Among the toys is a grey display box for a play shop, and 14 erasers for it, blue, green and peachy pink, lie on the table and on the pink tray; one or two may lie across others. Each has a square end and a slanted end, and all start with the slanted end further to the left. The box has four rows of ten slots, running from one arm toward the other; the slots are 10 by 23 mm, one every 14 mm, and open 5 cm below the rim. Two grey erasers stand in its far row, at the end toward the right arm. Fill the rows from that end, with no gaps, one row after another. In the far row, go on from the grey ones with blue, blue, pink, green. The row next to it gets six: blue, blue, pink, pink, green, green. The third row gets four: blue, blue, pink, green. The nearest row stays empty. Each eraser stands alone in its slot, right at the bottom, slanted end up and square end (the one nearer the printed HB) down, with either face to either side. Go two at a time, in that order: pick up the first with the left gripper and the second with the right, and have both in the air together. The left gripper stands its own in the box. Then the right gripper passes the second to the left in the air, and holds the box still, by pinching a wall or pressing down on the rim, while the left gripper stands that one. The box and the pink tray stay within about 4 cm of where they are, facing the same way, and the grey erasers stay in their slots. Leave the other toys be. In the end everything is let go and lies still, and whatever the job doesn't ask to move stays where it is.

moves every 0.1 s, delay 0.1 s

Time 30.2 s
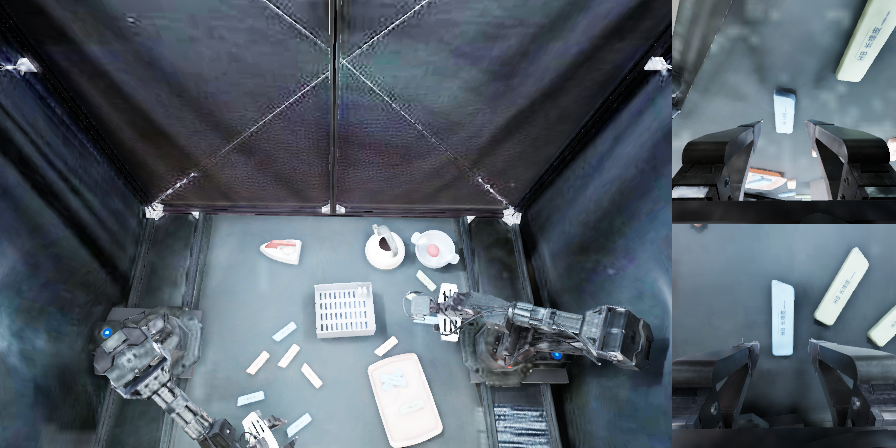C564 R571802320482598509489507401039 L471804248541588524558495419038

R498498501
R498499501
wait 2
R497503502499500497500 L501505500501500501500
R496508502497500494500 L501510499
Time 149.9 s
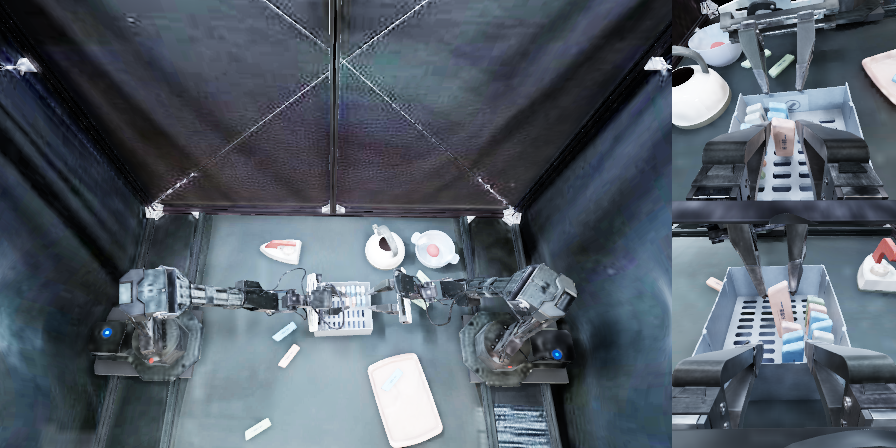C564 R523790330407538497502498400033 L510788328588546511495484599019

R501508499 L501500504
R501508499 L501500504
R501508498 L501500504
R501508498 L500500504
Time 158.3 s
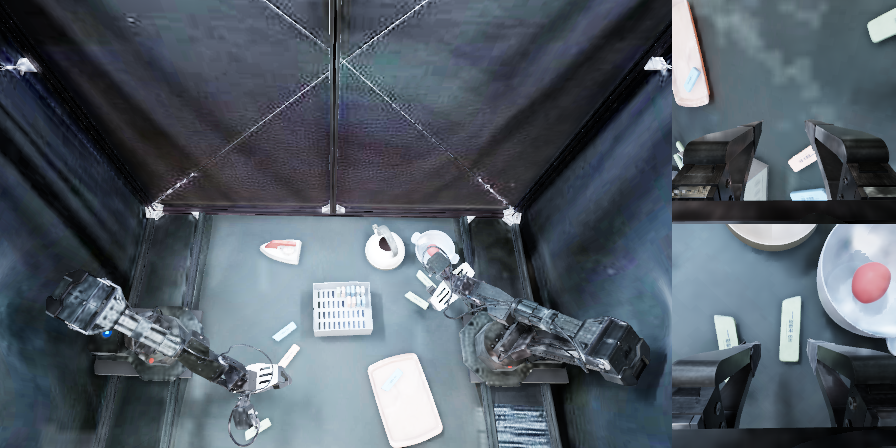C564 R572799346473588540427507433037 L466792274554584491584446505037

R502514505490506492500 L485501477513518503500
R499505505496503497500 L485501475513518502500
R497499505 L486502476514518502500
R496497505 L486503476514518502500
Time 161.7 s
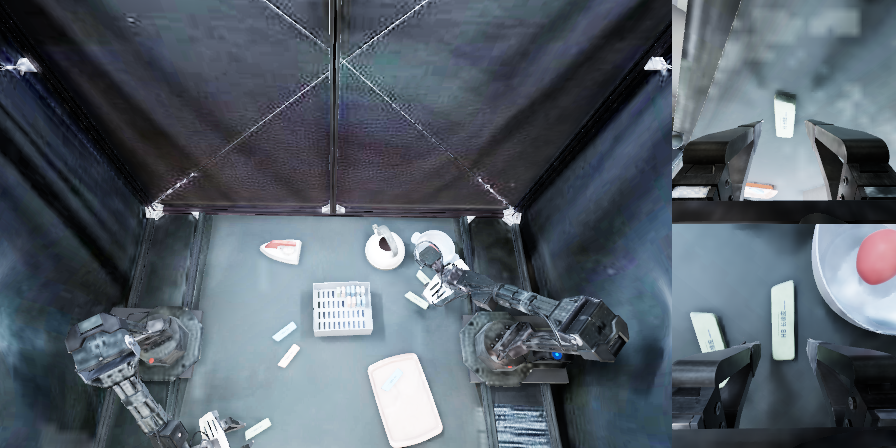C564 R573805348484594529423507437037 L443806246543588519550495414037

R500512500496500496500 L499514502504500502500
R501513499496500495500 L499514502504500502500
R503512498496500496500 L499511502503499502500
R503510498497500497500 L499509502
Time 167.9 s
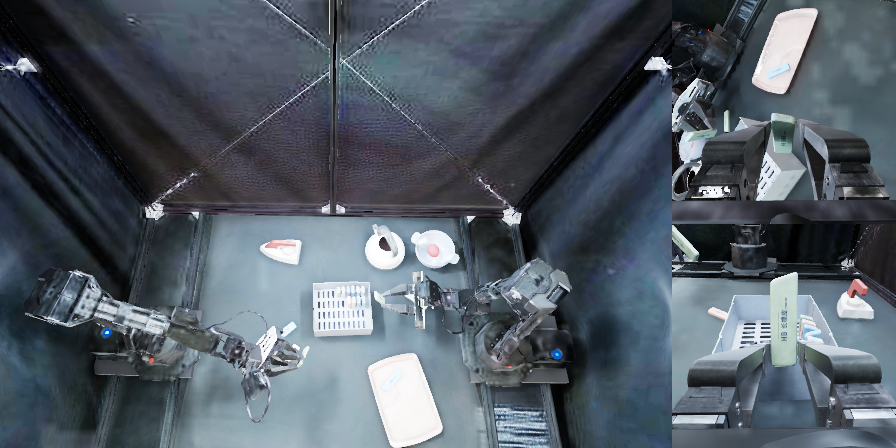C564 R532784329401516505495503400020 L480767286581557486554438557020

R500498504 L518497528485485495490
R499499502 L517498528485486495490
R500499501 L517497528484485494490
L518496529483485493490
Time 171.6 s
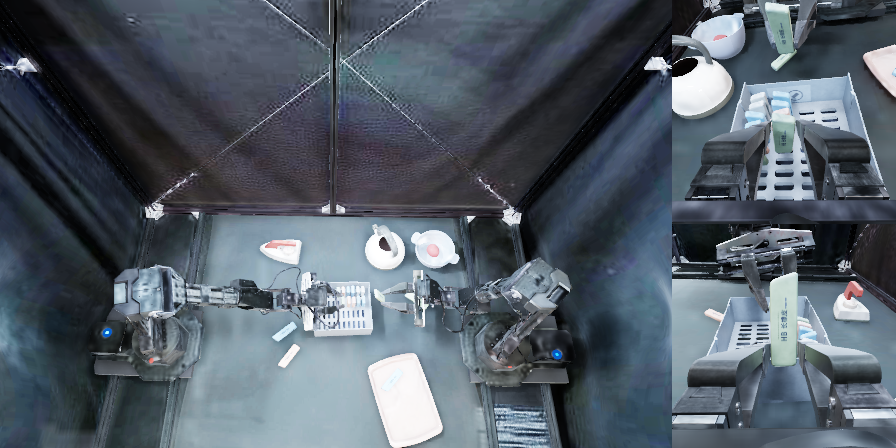C564 R532783330401515506494503400020 L506788329588547512495486599020

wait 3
L500502500
L501502500
L500504500
L500503500
L500504500
L499505500
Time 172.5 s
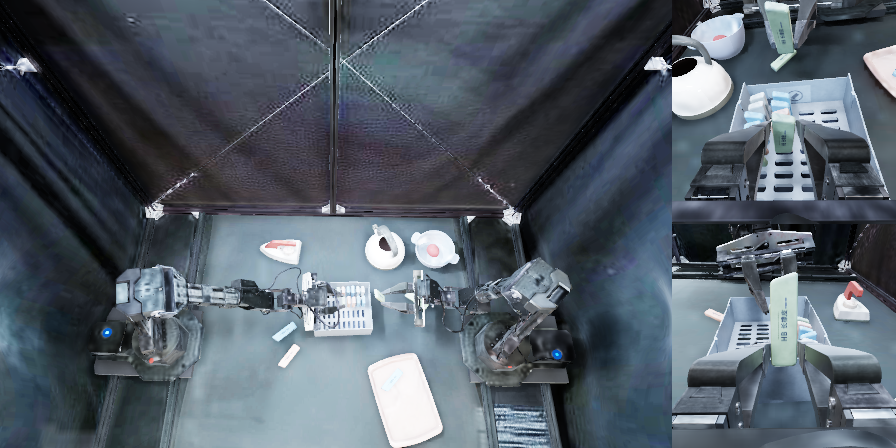C564 R532783330401515506494503400020 L507789329588546511494486599020

L499505500500500501490
L498505501
L499505501
L499505500
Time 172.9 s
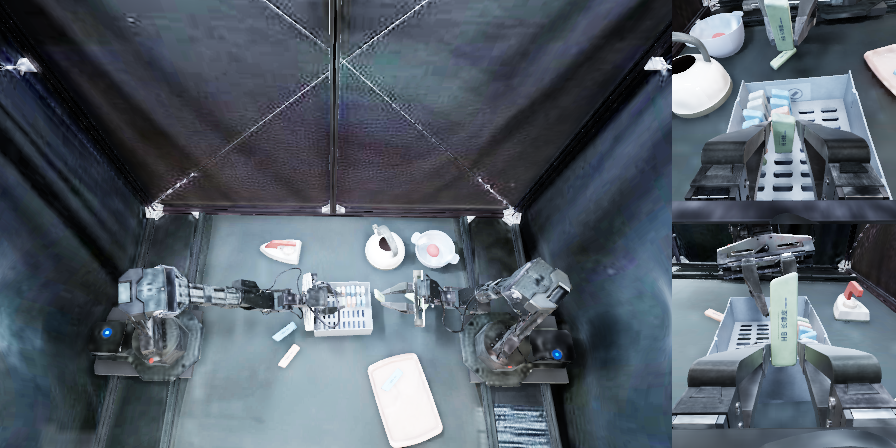C564 R532783330401515506494503400020 L507790329588547511494487599020

L499504500
L499504500
L499505500
L499505500
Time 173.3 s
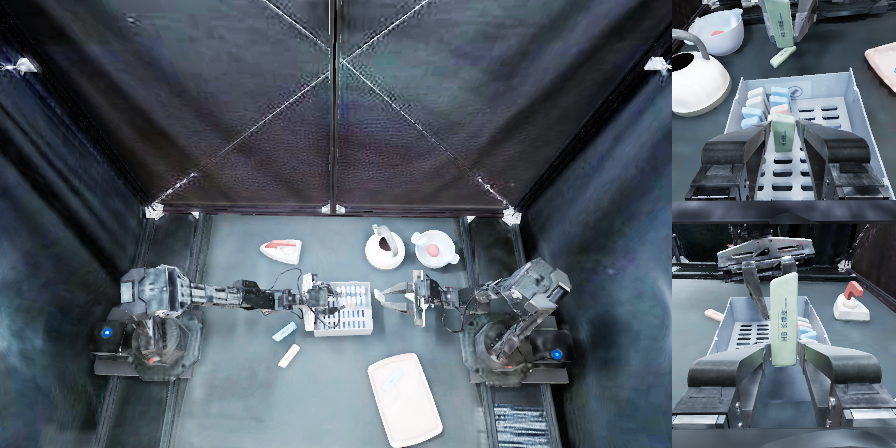C564 R532783330401515506494503400020 L507791329588547511494487599020

L499505500
L499504500
L499504500
L499502500
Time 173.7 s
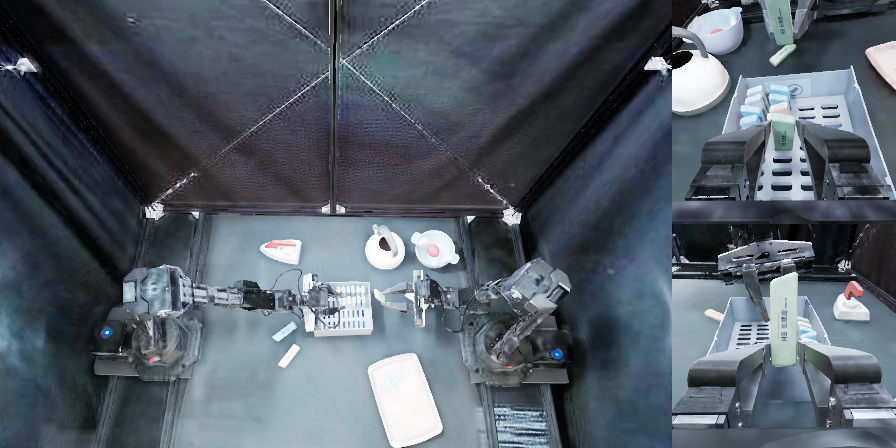C564 R532783330401515506494503400020 L507792329588547511494487599020

L499502500
L499502500
L499502500
hold
hold
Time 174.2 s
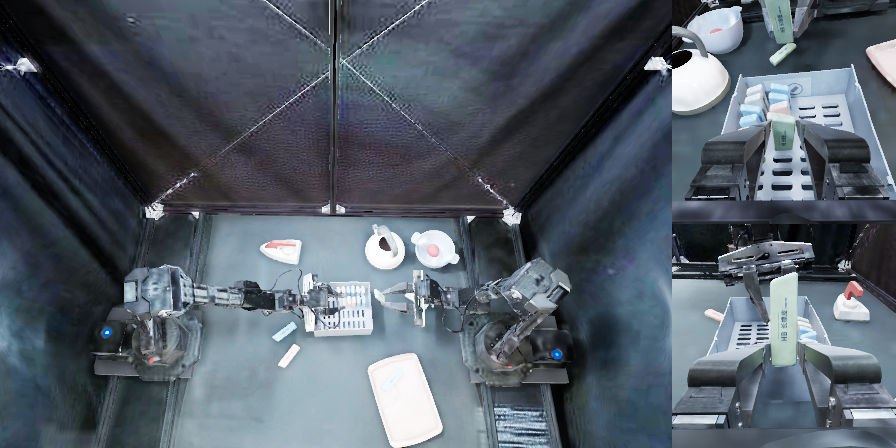C564 R532783330401515506494503400020 L507792330588547511494486599020

hold
hold
L499501500
L499501500
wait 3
L499501500500500501514
L499501500500500501510
L499500500500500500507
hold
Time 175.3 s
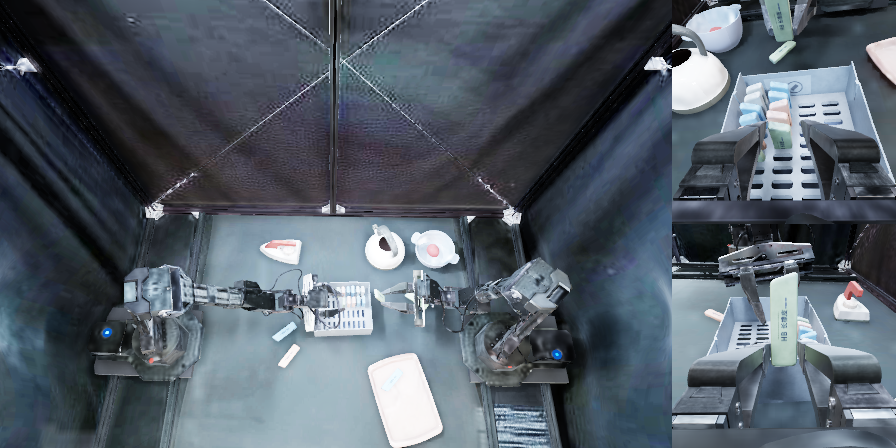C564 R532783330401515506494503400020 L507793330587547511495486599029

hold
hold
L500492501500499498500
L500485500501500497500
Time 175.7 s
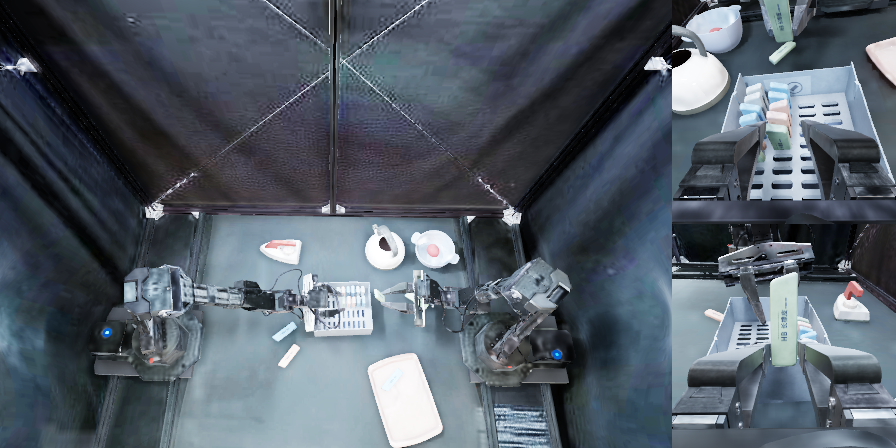C564 R532783330401515506494503400020 L507793330587547511495486599029

L500478499501500496500
L500475500502500495500
L509474500499500491500
L518475499496501486500
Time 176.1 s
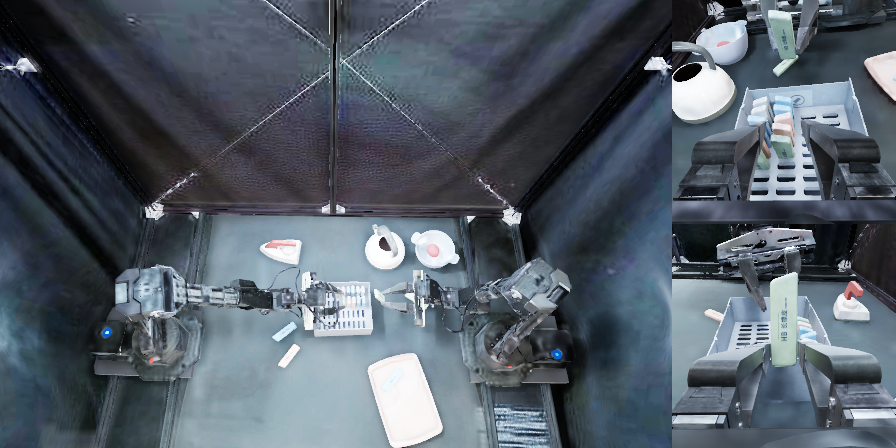C564 R532783330401515506494503400020 L507787330590543512494485599029

L527472499493502482507
L531471501493503480507
L532474501493504481508
L533474500493505481505
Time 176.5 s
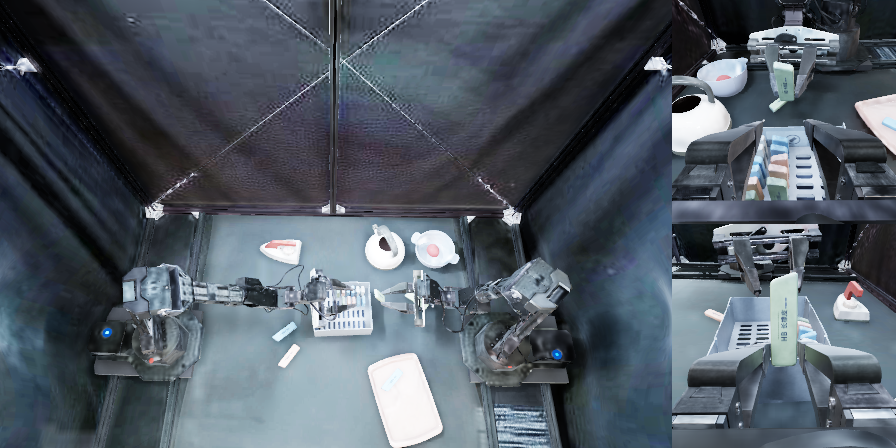C564 R532783330401515506494503400020 L515778329597525507494495600036

L528482501495504487500
L522489500499502492500
L517493501500501496500
L512494500
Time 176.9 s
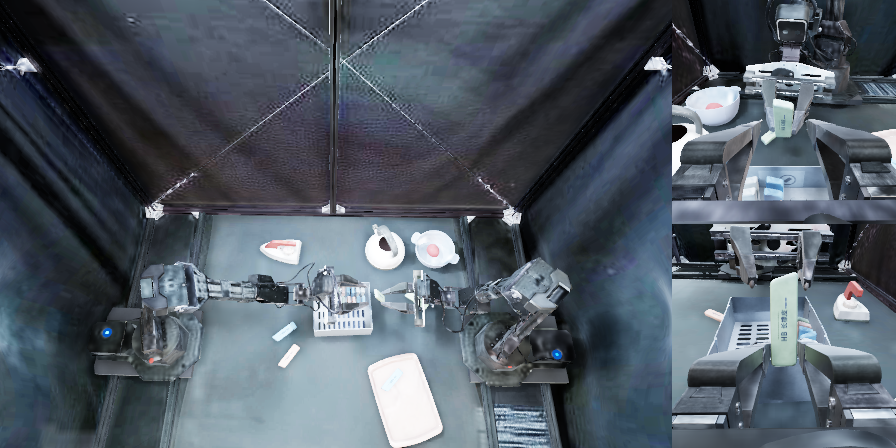C564 R532783330401515506494503400020 L523774330599513503497501600039

L511496498
L511497499
L512497498500501498500
L513497497
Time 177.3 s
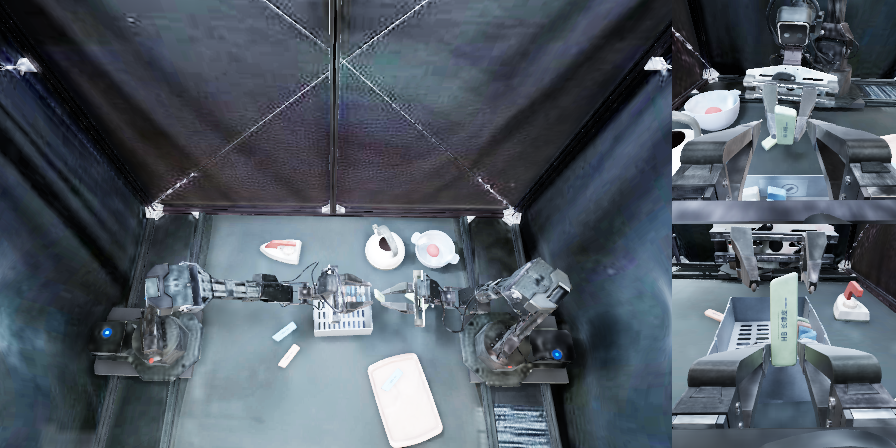C564 R532783330401515506494503400020 L525774330599512503497501600039

L512496497
L509495496
L507495496
L506496496
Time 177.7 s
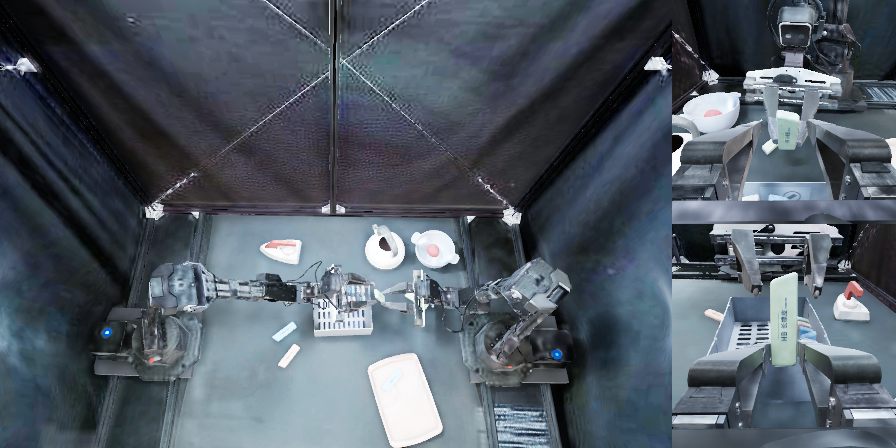C564 R532783330401515506494503400020 L527774331599511503497501600039

L505496496
L504497496
L504497496
L504496496
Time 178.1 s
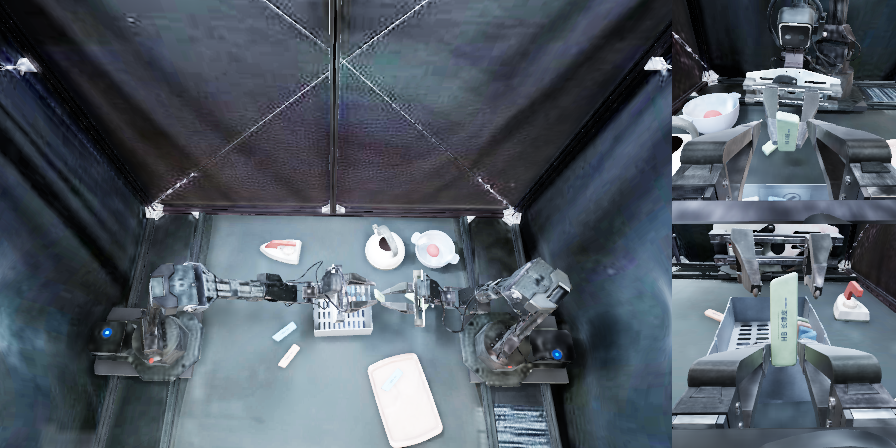C564 R532783330401515506494503400020 L528774331599511503497501600039

L503497497
hold
hold
hold
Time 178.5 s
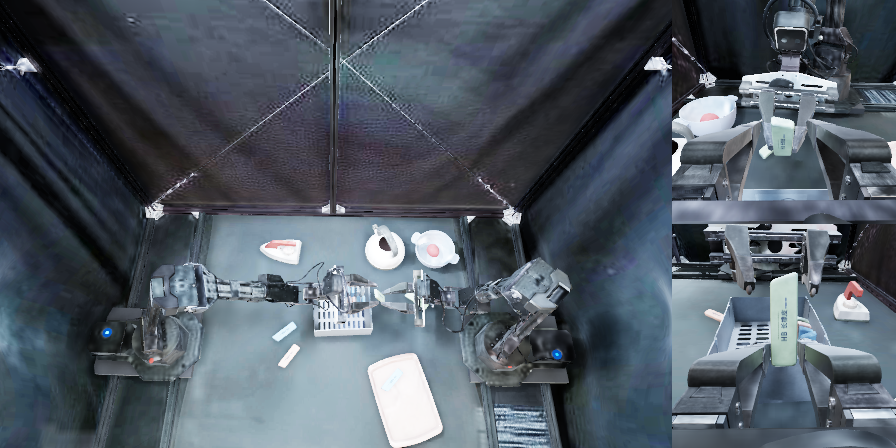C564 R532783330401515506494503400020 L529773330599510502498501600039

hold
L500500501500499499500
L500500501499498499500
L500500500499497500494
L500499499499497500494
hold
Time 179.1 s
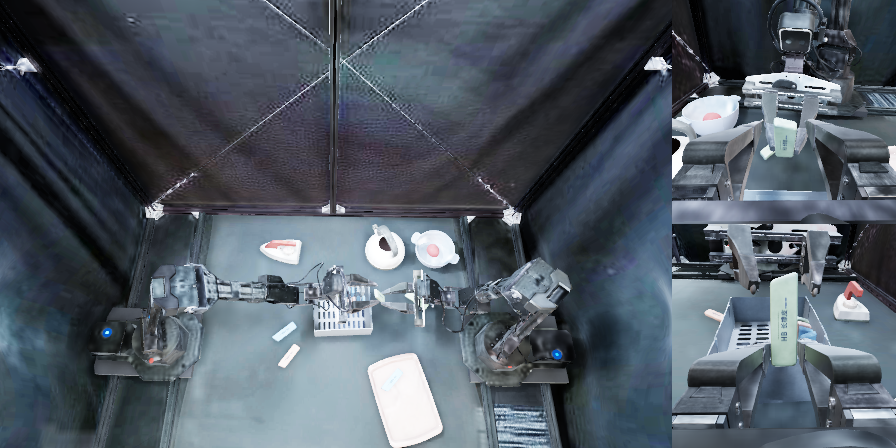C564 R532783330401515506494503400020 L529773330599509505495503600036

hold
L499499501500499500466
L498500501500499500466
L499500499500500500480
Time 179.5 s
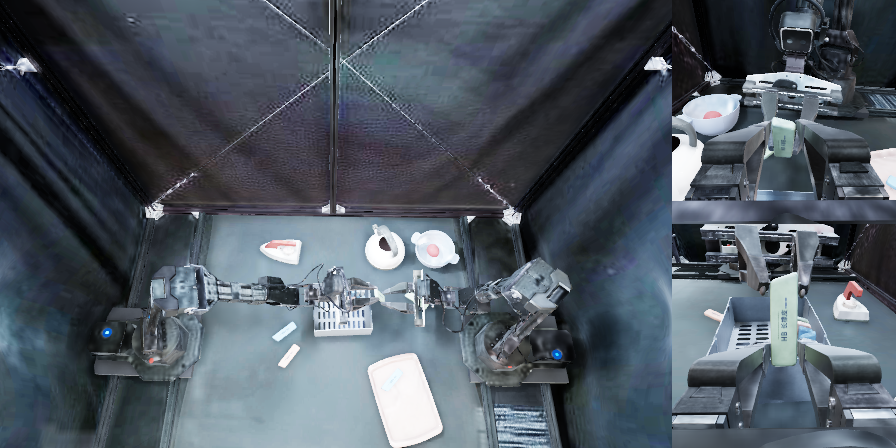C564 R532783330401515506494503400020 L529773330599509506494503600020

L499499500500500500482
L498500500500500500482
L499499499500500500482
R499501499500500500514
R500501500500500500514
R500501500500501500511
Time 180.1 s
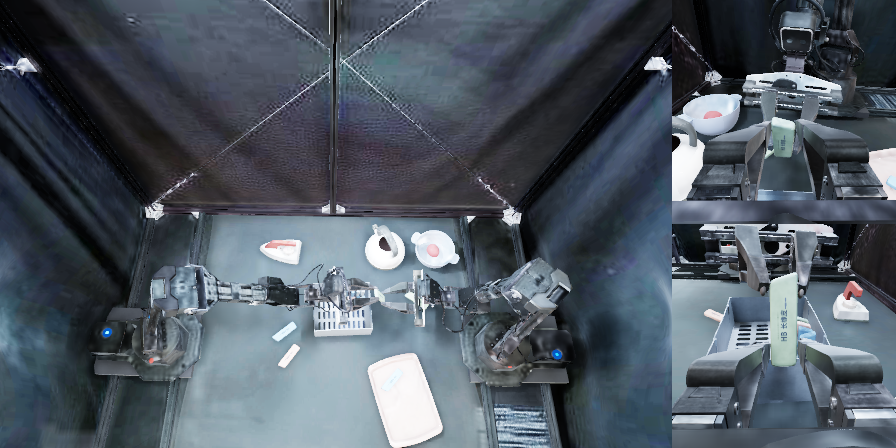C564 R532783330401515507494503400026 L529773330599510506494503600019

hold
hold
R500501498
R500501498
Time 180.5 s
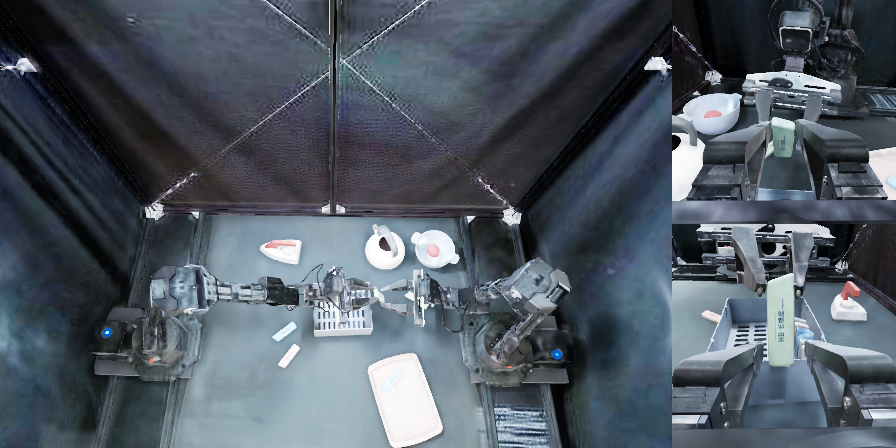C564 R532783330401515507493503400032 L529773330599510506494503600019

R502502499 L493497500
R503502498 L486496499
R503502500 L479495498502499503490
R504503501499501499500 L474497498504499507490
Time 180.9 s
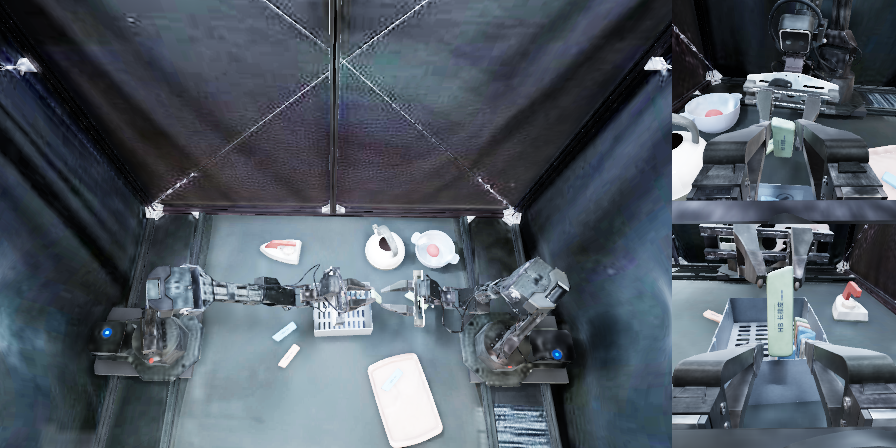C564 R532783330401515507494503400032 L526772329599510506493503600019

R497505500497498494500 L467500497506499510490
R488506500496495489500 L462501497507499512490
R487503502498496490500 L470503497505499509490
R484501502501496490500 L469504498505499509490
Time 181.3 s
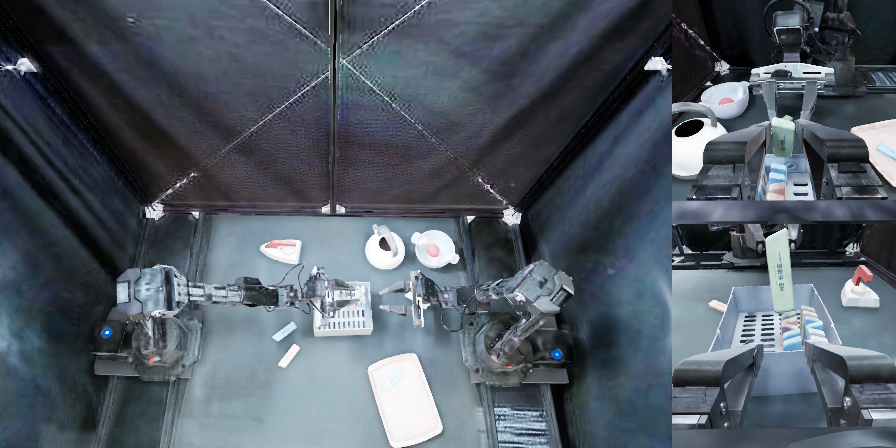C564 R530786329403523503497499400032 L515770329598520509492494600019

R483502501501496489500 L465506495506499511490
R484501502501496490500 L468505496506499510490
R487502503501497492500 L475513497504500510490
R488503504502498493500 L480523500503500512490
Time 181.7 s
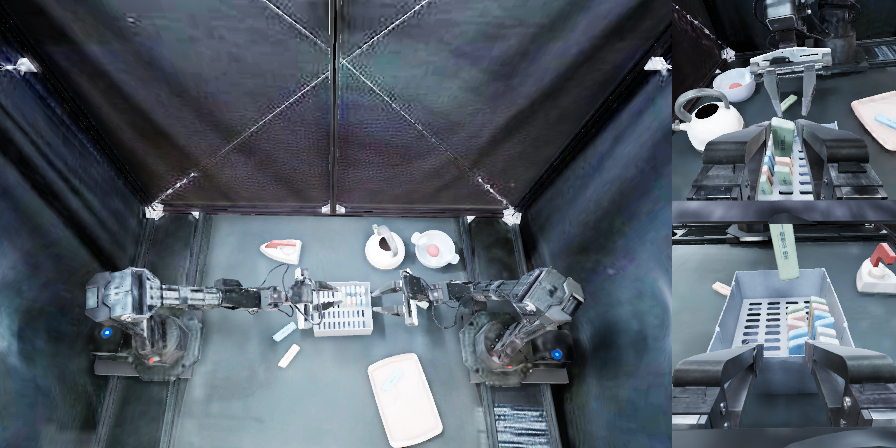C564 R526788328407536497502497400032 L503770327595529511493486599019

R491504504502500496500 L490531503501499511490
R493504503 L499532504499499509490
R496503503 L503528504498499506490
R498506504 L505526504498499505490
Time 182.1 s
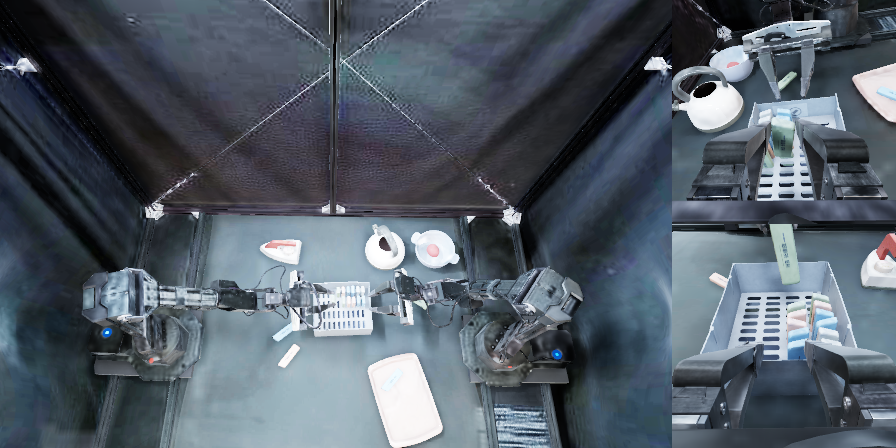C564 R523790328408540497503498400032 L500777327591539512494483598019

R499508503 L507522505498499504490
R499508503 L508518506499499504490
R500508504 L507514506
R500508502 L506514506
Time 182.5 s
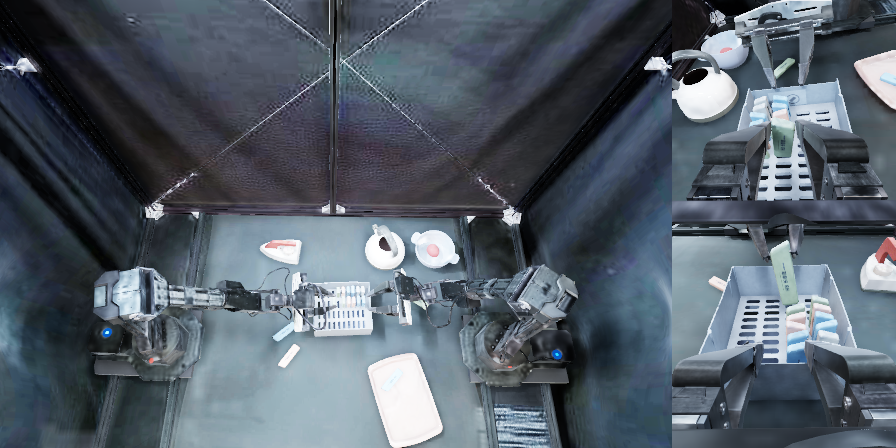C564 R523790329408538497503498400033 L501783328590543512495484599019

R501508503 L506513506499499502490
R502508503 L506513505
R502508502501500497500 L506513506499499502490
R502508502501500497500 L506512507
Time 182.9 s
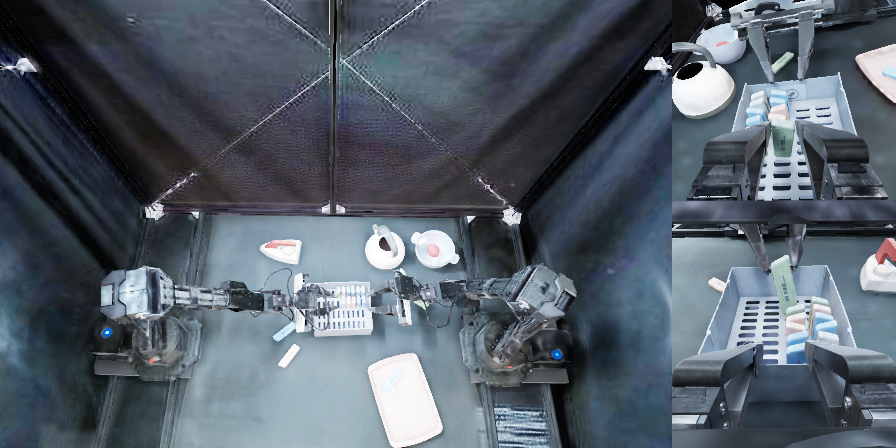C564 R522790329407538497503498400033 L502786328589544511495484599019

R502507503 L505509507
R502508502500500497500 L504506506
R502508503 L503504506
R502508502500500497500 L503504505
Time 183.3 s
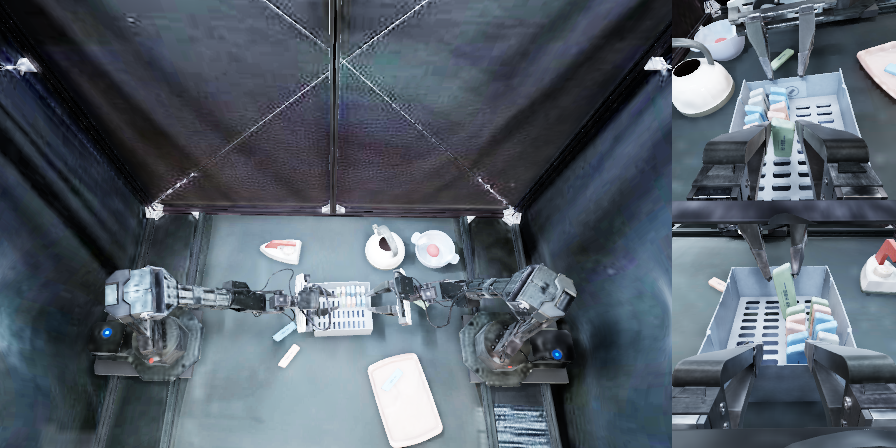C564 R522790329407537497503499400033 L502787328589545511495484599019

R503508503501501497500 L502503504
R502508502501500497500 L501502503
R502507503501500497500
R503508502500501497500
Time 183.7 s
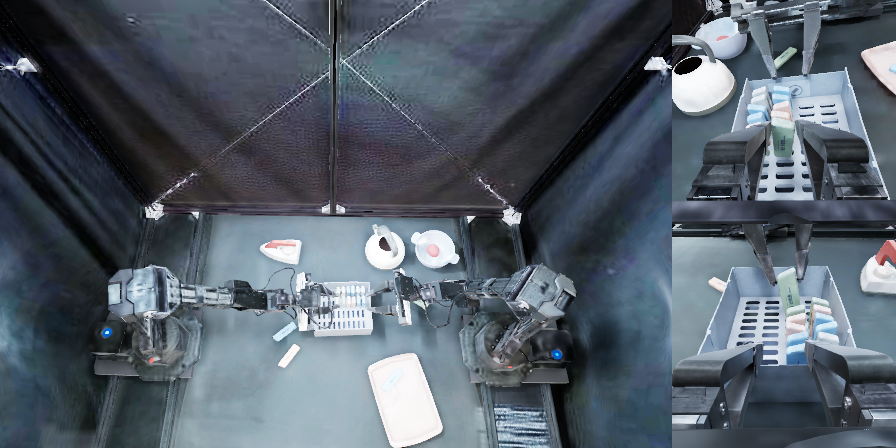C564 R522790329407537497503499400033 L503788329588545512495485599019

R502508503500501497500
R502508503500501497500
R503508502500500497500
R502508503500501497500
R503508503500501497500
R503508503500501497500
R502508503500500497500 L501502500
R503508502500500497500 L503502500
R503508503500501497500 L502503500
R503508503500501497500 L501503499
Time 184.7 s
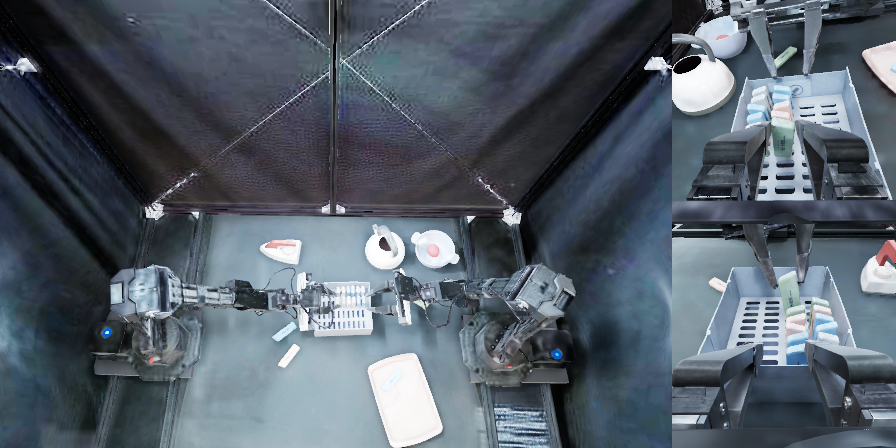C564 R522790329407537497503499400033 L503789329588545512494485599019

R503507503500501497500 L500503499
R503507503500501497500 L500504499
R503507503500501497500 L499505498
R503507503500501497500 L498506499
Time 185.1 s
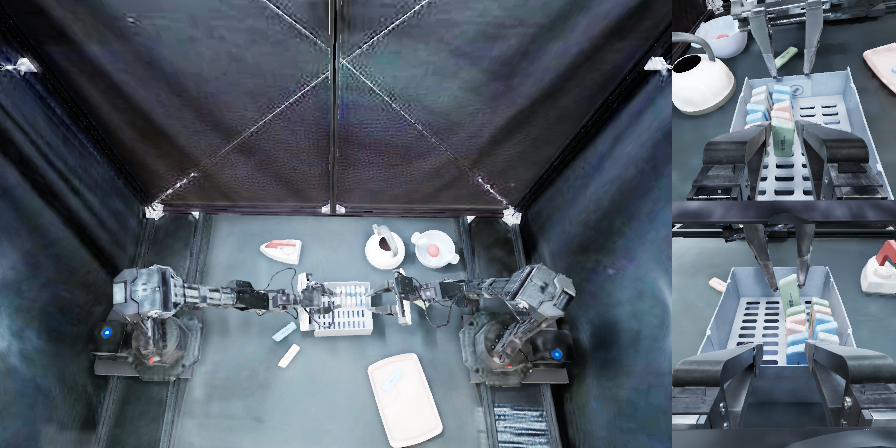C564 R522790329407537497503499400033 L504789330589545512494485599019

R503508502500501496500 L498506498
R503508503500501496500 L498506498
R503507503500501497500 L498506498
R502508503500501497500 L499507498
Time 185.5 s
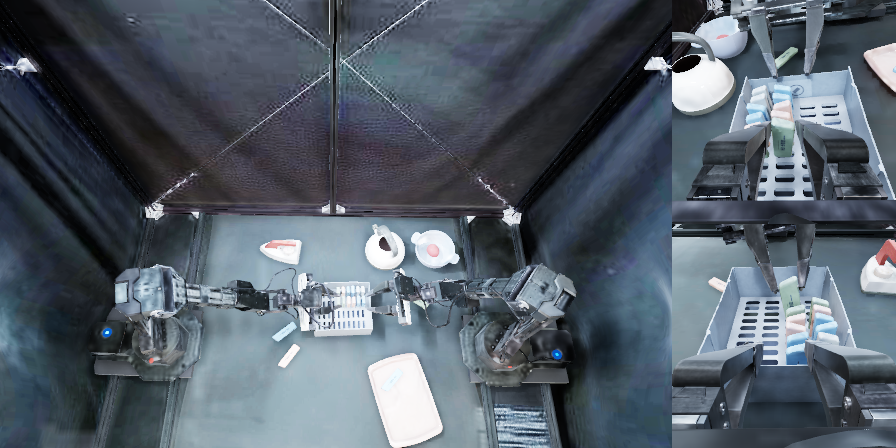C564 R522790329407537497503499400033 L504790330589544512494485599019

R502507503501501497500 L498509498
R502507503500501497500 L498510498
R503507503500501497500 L497510498500501503490
R503507503500500497500 L497510500500500503490
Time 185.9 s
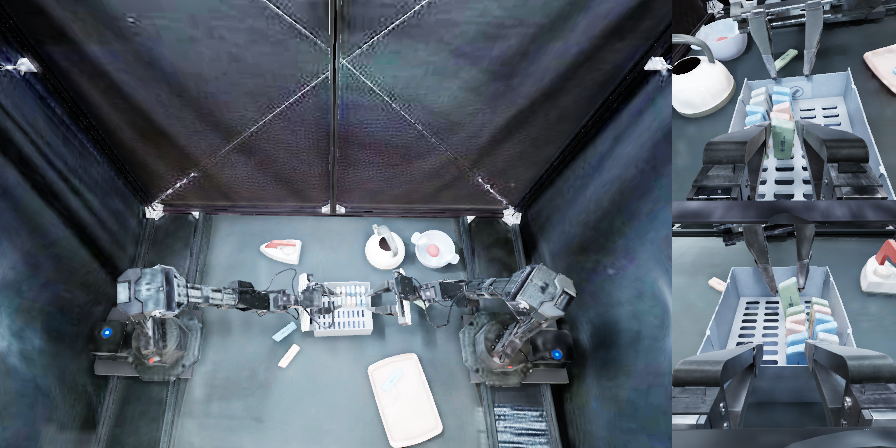C564 R522790329407537497503499400033 L505790330589543512494485599019

R503507503500501497500 L497510499500500503490
R503508502500500497500 L496510500500500503490
R503508502500501497500 L495510499500500503490
R503508502500501497500 L495510500500500503490
R503508503500501497500 L496510500500500503490
R503508503500501497500 L496509500500500503490
R503507502500501497500 L495509500500500503490
R502507503500501497500 L495509500500500503490
R503508503500501497500 L495510500500500503490
R503507503500501497500 L495509500500500503490
R503508502500501497500 L495509500500500503490
R503507502500501497500 L495509500500500503490
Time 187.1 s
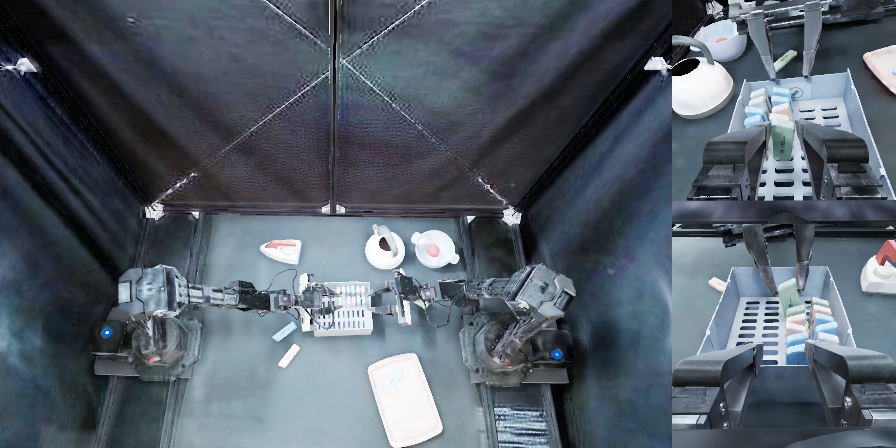C564 R522790329407537497503499400033 L505790329590543512494485599019

R503507502500501497500 L495510500500500503490
R503507502501500497500 L496508500
R503507503501501497500 L496508500500500503490
R502507503500501497500 L495509500500500503490
R503507503500501497500 L495506500
R503508502500500497500 L496503500
R503507502500500497500 L495501500
R503508503500501497500 L495499500500500502490
R503508502500501497500 L496497500
R503508503500501497500 L496494500
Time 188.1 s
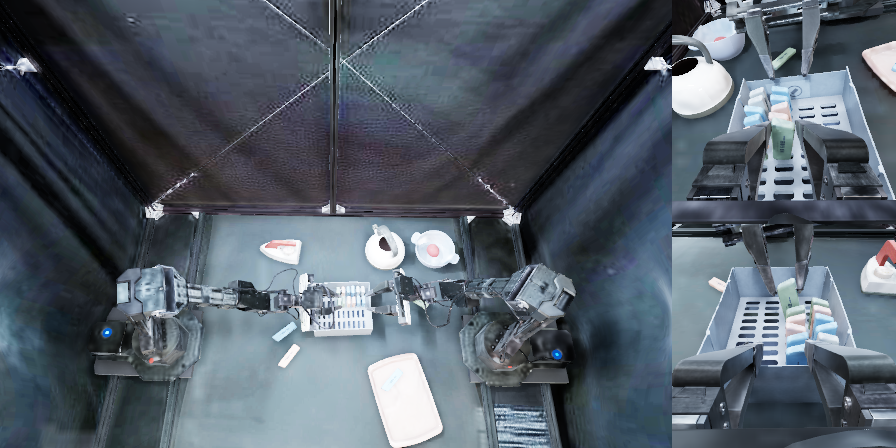C564 R522790329407537497503499400033 L505790329589544512495484599019

R503508502500501497500 L496493501
R503507503500501497500 L496492501
R503508502500501497500 L497493501
R503508502500501497500 L497493500
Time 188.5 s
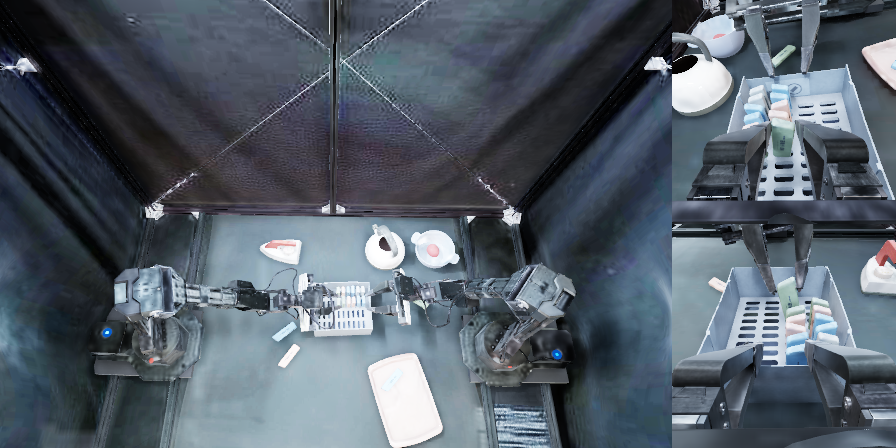C564 R522790329407537497503499400033 L504790329588546511496484599019

R503508502500501497500 L497493500
R503507502500500497500 L497493500
R503508503500500497500 L497493501
R503508502500501497500 L497494501
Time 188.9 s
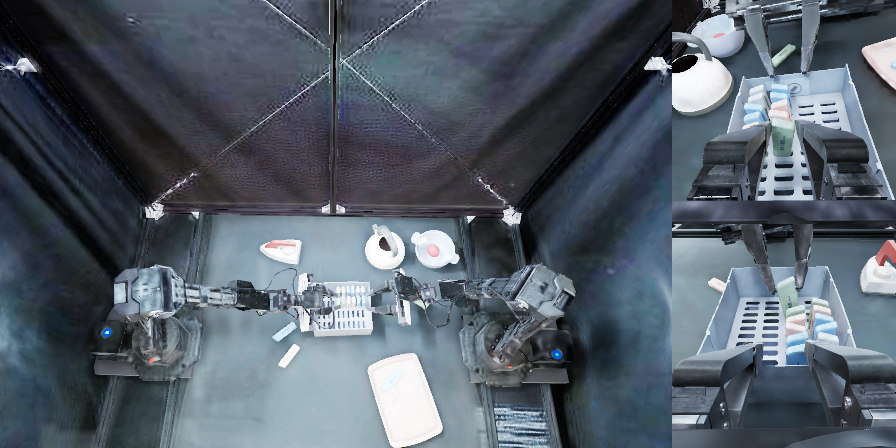C564 R522790329407537497503499400033 L504790329588546511495484599019

R503508502500501497500 L499494501
R503507503500501497500 L500496500
R503507503500501497500
R503508502500501497500
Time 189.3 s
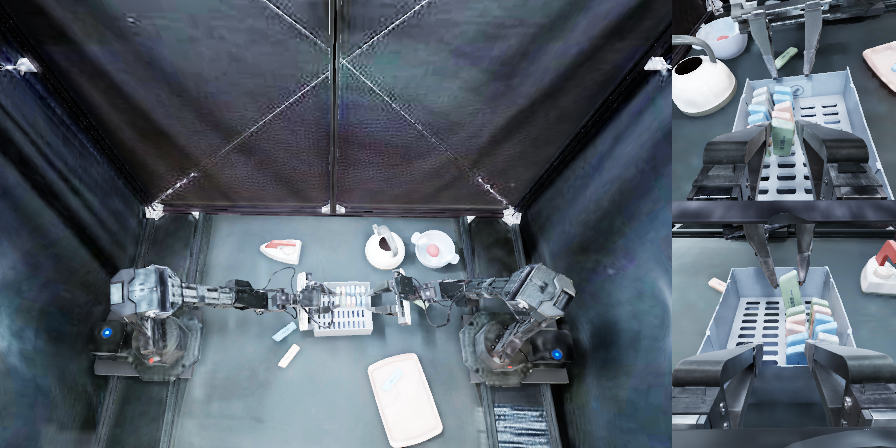C564 R522790329407537497503499400033 L503788330588545512495484599019

R503507503500501497500
R503507503501501497500
R503508502500501497500
R503507502500500497500
R503507503500501497500
R503507503500501497500 L501499499499496501490
R503507502500501497500 L501500499499492501490
R503507502500501497500 L502499497499494501490
R503508502500501497500 L502499497499497500490
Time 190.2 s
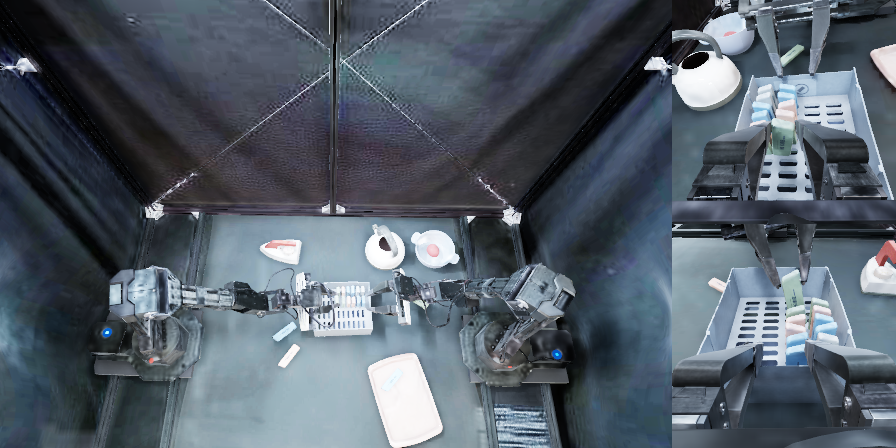C564 R522790329407537497503499400033 L503789330587546517489485598019

R503507502500501497500 L502498500
R503507502500500497500 L502497501
R503508502500501497500 L502497500
R503507502500501497500 L503497500
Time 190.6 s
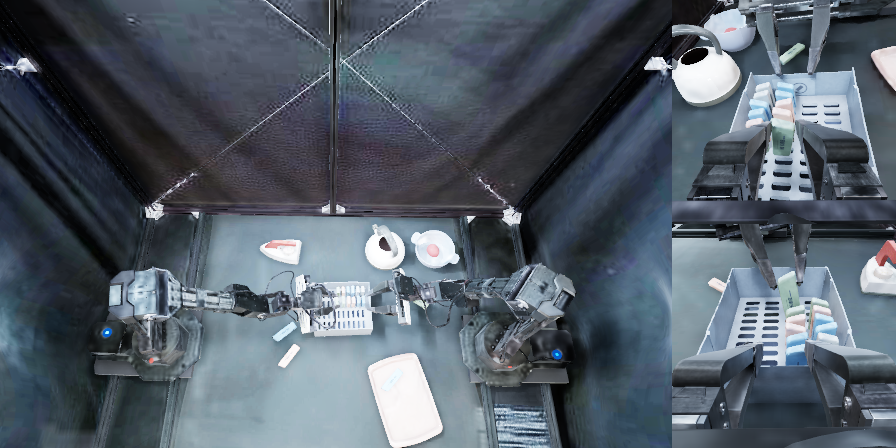C564 R522790329407537497503499400033 L503789329587547518487486598019

R503507503500501497500 L503498500
R503507503500501497500 L502498500
R503507502500501497500 L502497500
R503507502500501497500
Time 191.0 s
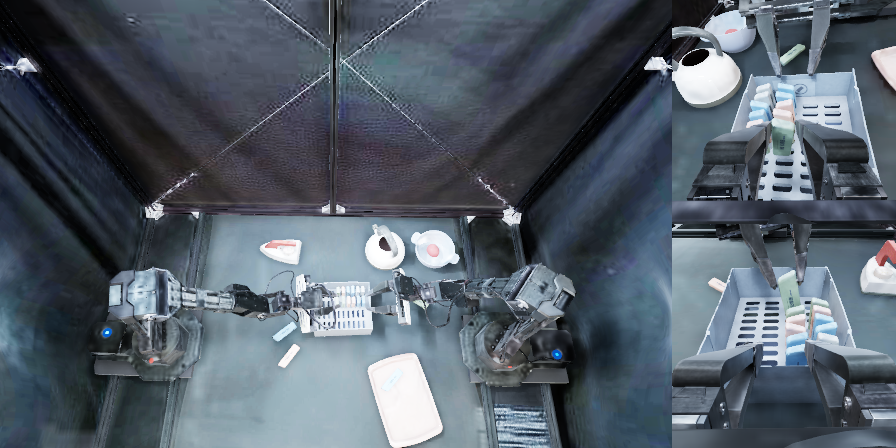C564 R522790329407537497503499400033 L503789329587547518488485598019

R503508502500501496500 L502499500
R503507503500501497500
R503507502500500497500
R503507503500501497500
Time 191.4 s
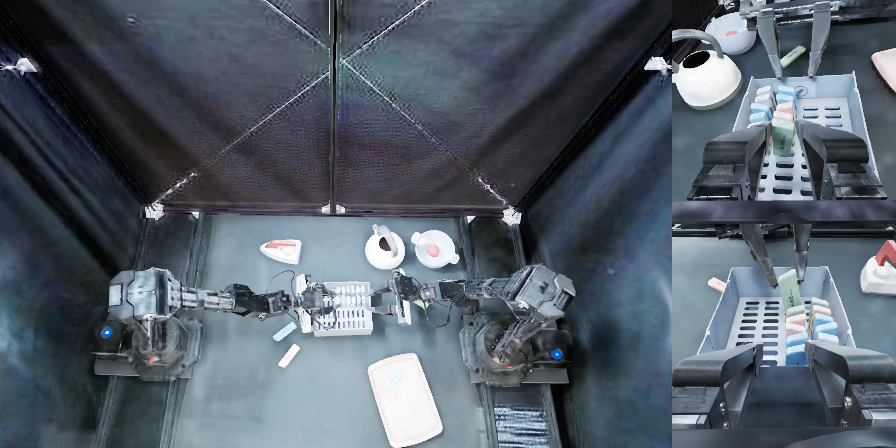C564 R522790329407537497503499400033 L503788330587546518487485598019

R504508502500501497500
R503507502500501497500 L500503499
R503507503500501497500 L501504498499501500490
R503507503500501497500 L501505498
R503508503500501497500 L500507499
R503507502500501497500 L499507500
R503507502500500497500 L499508501499499502490
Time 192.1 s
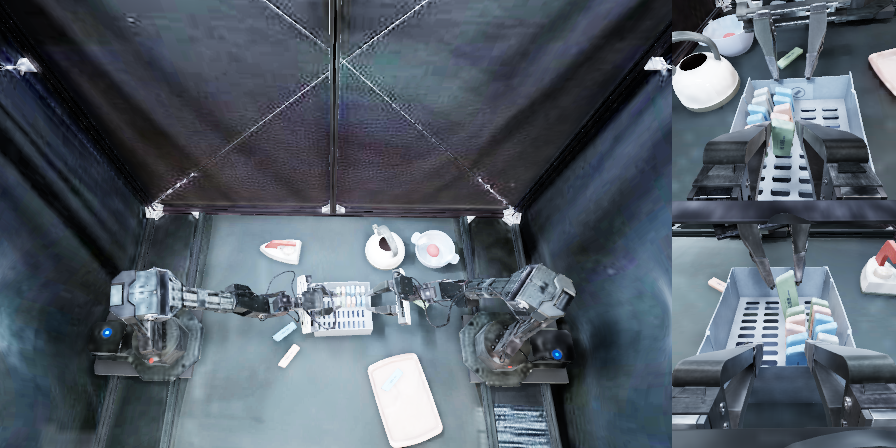C564 R522790329407537497503499400033 L504788329588545517489485598019

R503507503500501497500 L498509501
R503508503500501497500 L499509500
R503508502500501497500 L499509500
R504508502500501497500 L499508500
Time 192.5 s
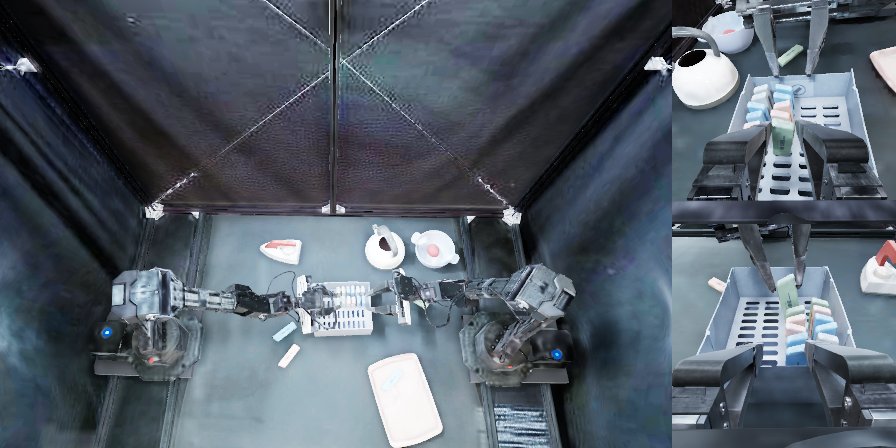C564 R522790329407537497503499400033 L504789329587546517488486598019

R503507503500501497500 L500507500
R503507503500501497500 L500507500
R503507503500501497500 L500508500
R503508502500501497500 L499508500
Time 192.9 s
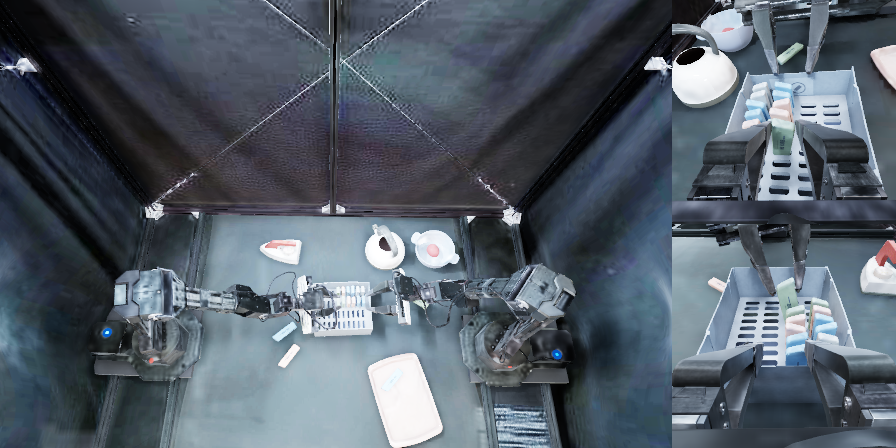C564 R522790329407537497503499400033 L504790329587546517488486598019

R503508502500501497500 L499507501
R503507503500501497500 L499508501
R503507502500500497500 L499507501
R503507503500501497500 L499506501
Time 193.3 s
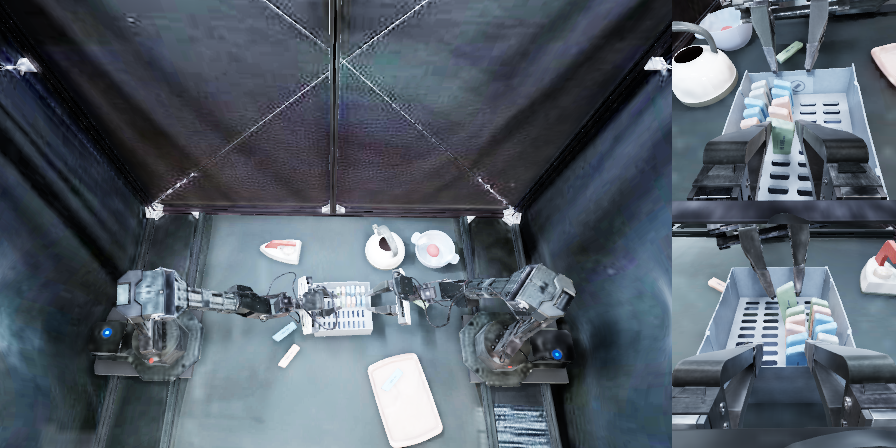C564 R522790329407537497503499400033 L504791329587546517488486598019

R504507502500501497500 L499505501
R504508502500501497500 L499504501
R503507503500501497500 L499505501
R503507503500500497500 L499504501
R503507503500501497500 L499504501
R503507502500501497500 L499502500
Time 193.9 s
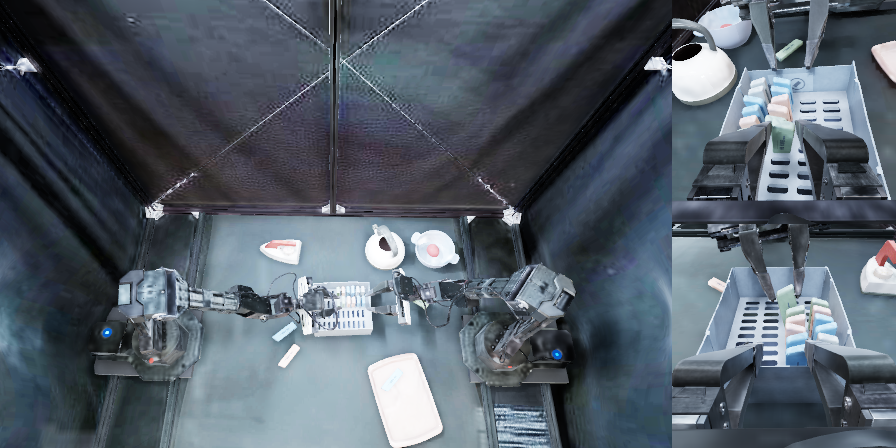C564 R522790329407537497503499400033 L504792329587547517488486598019

R503507502500501497500
R504507503500501497500
R503507502500501497500
R503508502500501497500
R503507502500501497500
R503507502500500497500
R503508503500501497500
R503507502500501497500
R504507503500501497500 L499502500
R503507503500501497500
R503507503500501497500
R503507503500501497500
R504507503500501497500 L500501500500500500514
R503507503500501497500 L500501500500500500511
R503507502500501497500 L500501500500500500508
R503507502500501497500
